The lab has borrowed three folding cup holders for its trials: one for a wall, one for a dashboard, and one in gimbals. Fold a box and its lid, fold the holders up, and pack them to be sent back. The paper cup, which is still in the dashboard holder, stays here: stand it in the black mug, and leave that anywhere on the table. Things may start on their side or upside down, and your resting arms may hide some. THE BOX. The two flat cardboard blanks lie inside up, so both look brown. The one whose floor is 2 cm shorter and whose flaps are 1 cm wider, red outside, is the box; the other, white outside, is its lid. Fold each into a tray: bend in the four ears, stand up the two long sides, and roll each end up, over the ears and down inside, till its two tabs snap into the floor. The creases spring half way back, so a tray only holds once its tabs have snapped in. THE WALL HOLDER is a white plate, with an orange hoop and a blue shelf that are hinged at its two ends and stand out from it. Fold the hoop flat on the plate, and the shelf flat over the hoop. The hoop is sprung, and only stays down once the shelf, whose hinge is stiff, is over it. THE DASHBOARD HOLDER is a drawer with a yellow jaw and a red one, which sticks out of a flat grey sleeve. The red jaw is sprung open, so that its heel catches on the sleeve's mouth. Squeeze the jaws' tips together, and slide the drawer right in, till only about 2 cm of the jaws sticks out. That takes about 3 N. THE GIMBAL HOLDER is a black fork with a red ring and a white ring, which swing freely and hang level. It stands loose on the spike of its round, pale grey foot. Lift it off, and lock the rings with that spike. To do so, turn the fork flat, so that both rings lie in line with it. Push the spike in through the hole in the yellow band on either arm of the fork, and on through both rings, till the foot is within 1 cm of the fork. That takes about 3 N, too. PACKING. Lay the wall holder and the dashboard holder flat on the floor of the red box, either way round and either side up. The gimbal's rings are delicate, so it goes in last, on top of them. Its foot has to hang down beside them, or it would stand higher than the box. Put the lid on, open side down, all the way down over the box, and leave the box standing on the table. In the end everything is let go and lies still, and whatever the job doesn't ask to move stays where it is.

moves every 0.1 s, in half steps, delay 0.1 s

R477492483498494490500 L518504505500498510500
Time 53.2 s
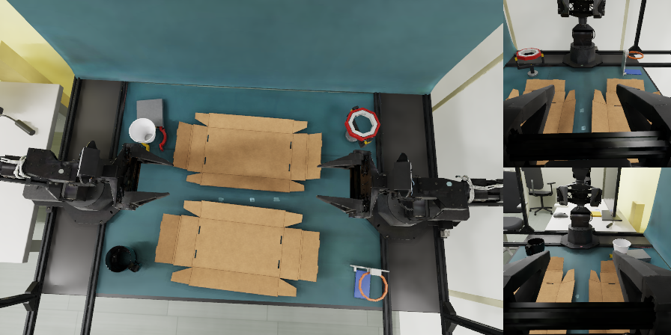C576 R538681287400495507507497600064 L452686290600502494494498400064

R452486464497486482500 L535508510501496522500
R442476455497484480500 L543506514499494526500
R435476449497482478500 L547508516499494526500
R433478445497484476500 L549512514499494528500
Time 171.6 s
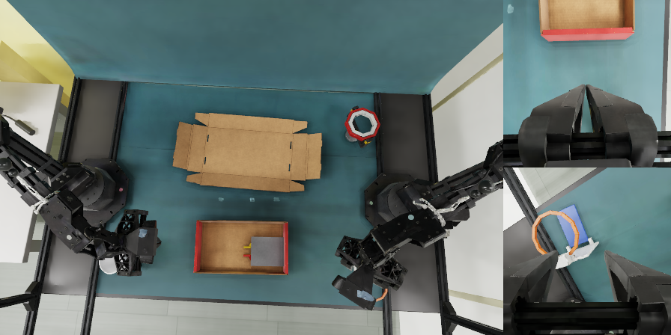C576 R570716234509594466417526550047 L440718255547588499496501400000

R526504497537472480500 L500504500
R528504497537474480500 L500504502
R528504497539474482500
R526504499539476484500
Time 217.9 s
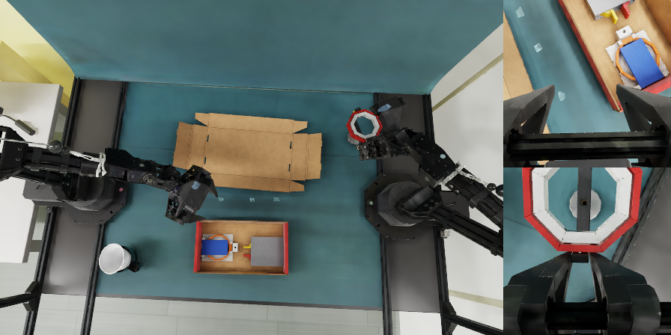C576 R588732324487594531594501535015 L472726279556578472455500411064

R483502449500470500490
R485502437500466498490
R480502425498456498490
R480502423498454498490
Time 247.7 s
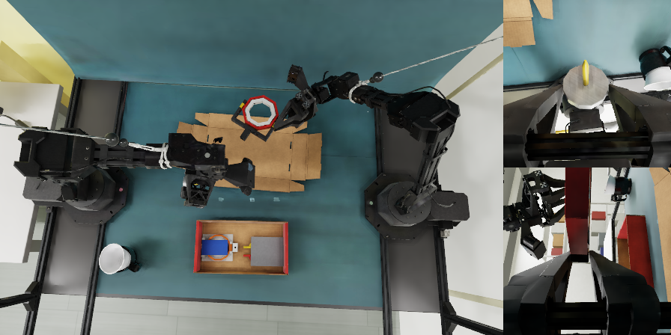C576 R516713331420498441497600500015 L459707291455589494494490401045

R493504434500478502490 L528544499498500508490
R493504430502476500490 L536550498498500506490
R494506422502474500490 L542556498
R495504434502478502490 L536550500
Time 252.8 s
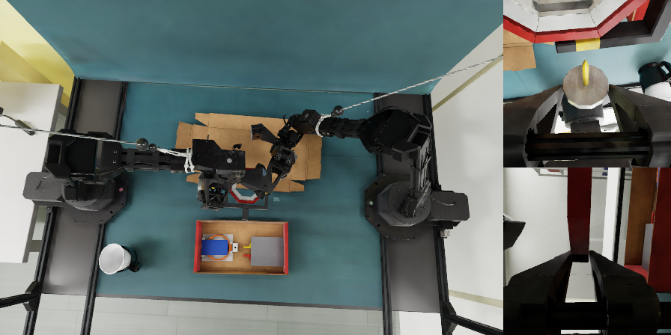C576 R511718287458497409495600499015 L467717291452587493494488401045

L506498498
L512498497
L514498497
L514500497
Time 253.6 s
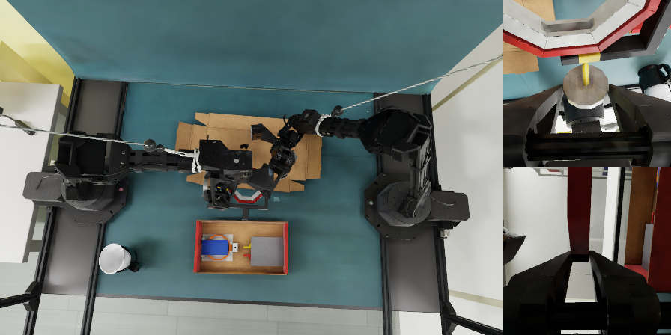C576 R511718287458497409495600499015 L471717291451587493494488401045

hold
hold
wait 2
L504498496
L506496494
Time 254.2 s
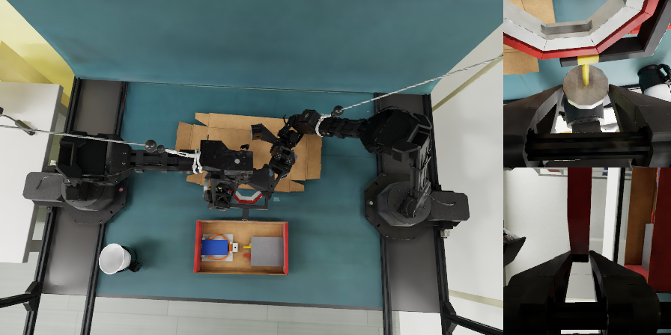C576 R511718287458497409495600499015 L471717291451587493493488401045

L512500493
L514500495
L510500498
L510500500
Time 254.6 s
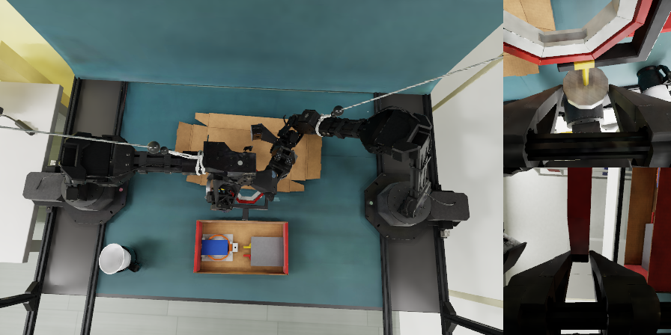C576 R511718287458497409495600499015 L473717290451587493493488401045

L512500497
L514498497
L516498497
L510498498
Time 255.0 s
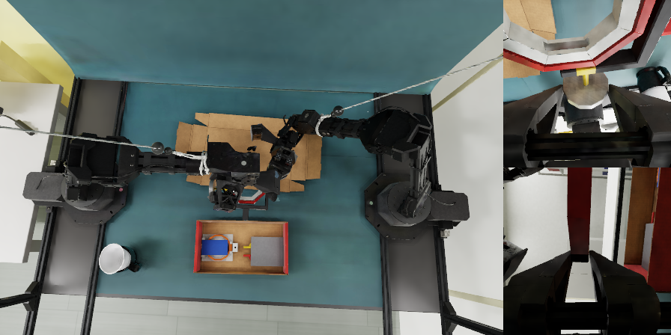C576 R511718287459497409495600499015 L475717290451587493493488401045

L506498498
L504498498
hold
hold
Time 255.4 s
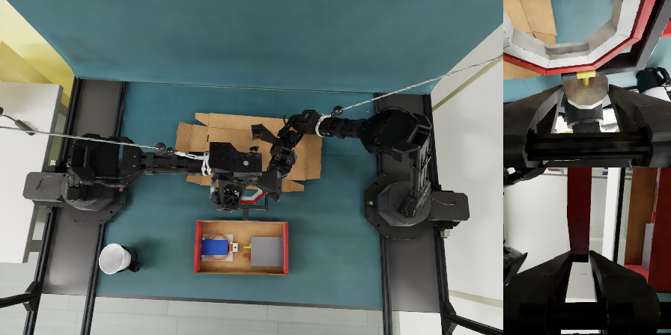C576 R511718287459497409495600499015 L475717290451587493493488401045

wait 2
R494500502 L514498497
R486500503 L528498497
R484498503 L536500496
R486500501 L536500496
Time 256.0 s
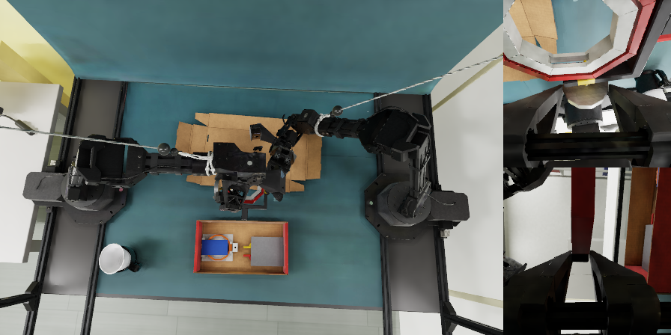C576 R510718288458497409496600499015 L479717290451587493493489401045

R490498500 L526500497
R490496498 L524498499
R488496501 L526498501
R486494503 L524498501500500494490
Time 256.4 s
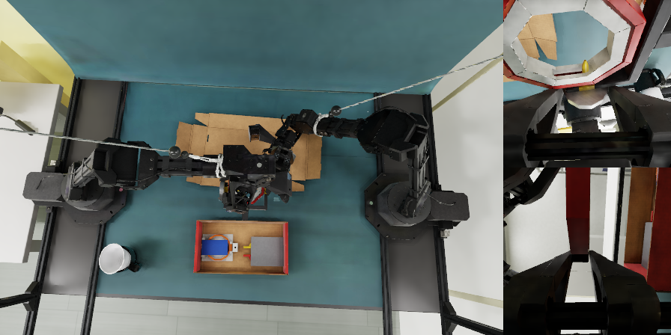C576 R510718287460498408497600499015 L481717289448585493493488401045

R482494503500506502490 L520498501500500492490
R480494503500508502490 L518498501500500490490
R484494503500508502490 L510498500499500488490
R490494504500508504490 L504498502499500488490
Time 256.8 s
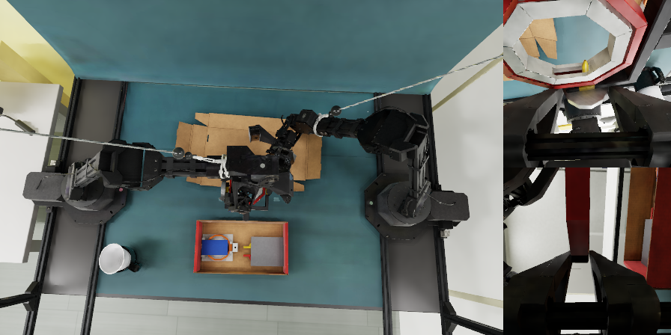C576 R511719287461498408497600499015 L482717289446584494493488401045

R494494502500508504490 L498496502499500488490
R494492502498508504490 L498494502500500490490
R498490504500506506490 L494490502500500492490
R502490504500504506490 L490488504500500494490
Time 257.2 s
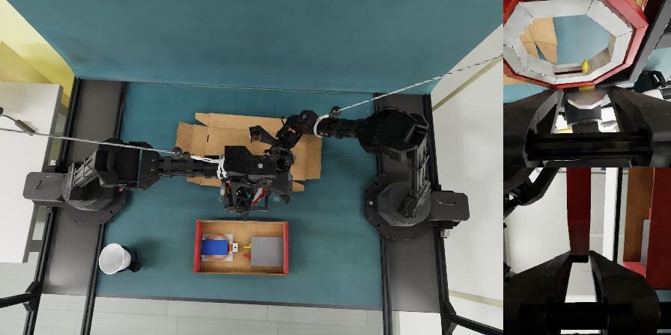C576 R511719287460498408498600499015 L482718289448585493493488401045

R502488502500504506490 L494488504
R502488502500504504490 L494488504
R502488502 L494488502
R502490502 L494488504
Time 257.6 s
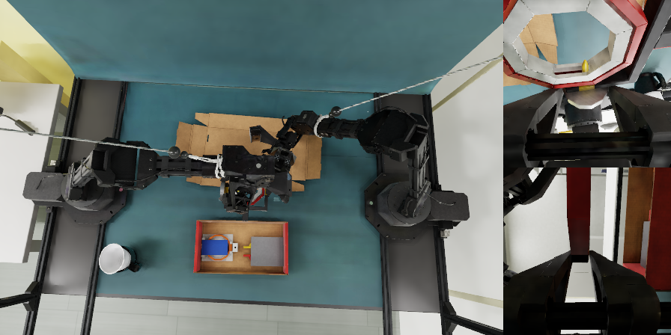C576 R511719287459498409498600499015 L482718289449586493493488401045

R502488504 L494488502
R502488502 L494488504
R502488504 L494488502
R502488504 L494488502
R502488502 L494488502
R502490504 L494488502
R502492504 L494490502
R502494504 L494492502
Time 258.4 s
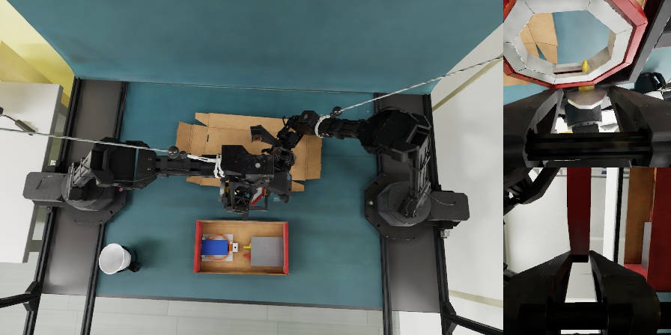C576 R511719287459498409498600499015 L481718289450586493493488401045

R502494504 L494492502
R502496504 L494492504
R502496502 L494492504
R500496504 L494492502
R502496504 L494492502
R500496502 L494492502
R500496502 L494492502
R500496502 L494492504
L496492502
L496496502
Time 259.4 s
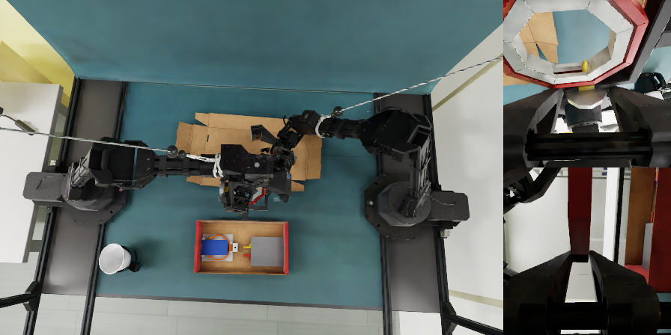C576 R511718287458498409497600499016 L481717289451587493493489401045

L496496502
L498496500
L498496500
L496496502
L498496502
L496498502
L496496500
L496496500
L496498500
R500500500500500500525 L496498500
R500500500500500502525 L498496500
R500502498500500500520 L498496500
R500504494 L498496500
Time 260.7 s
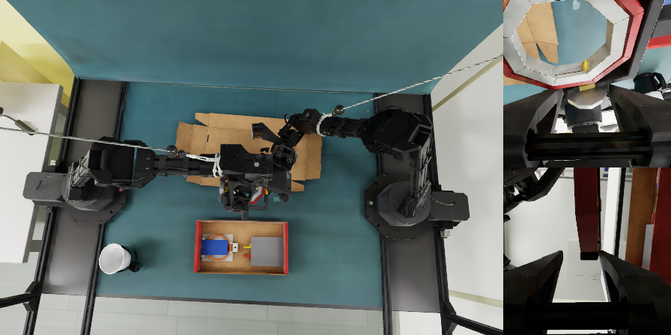C576 R511718288457497410495600499038 L481717289451587493493489401045

R500504492 L498496500
R498504492 L498496500
R498504492 L498496500
R498504492 L498496500
R498504492 L498496500
R509506514
R520506537
